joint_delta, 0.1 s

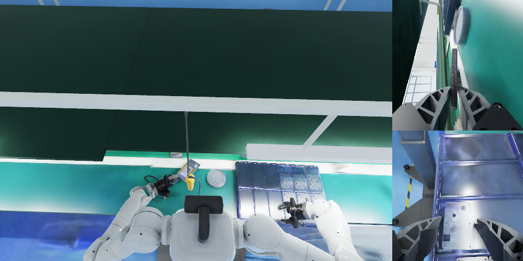R joints -5 25 -28 -98 21 -30 63, 158 -436 50, 9 54 -84, 99 -9 5, 54. L joints -64 43 98 -105 60 -34 8, 353 139 62, 59 -77 -25, -21 14 -97, 8. Camera -121 19 1244, 57 2 -82, 4 -100 0

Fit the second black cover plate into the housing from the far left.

L497502504507505499506492
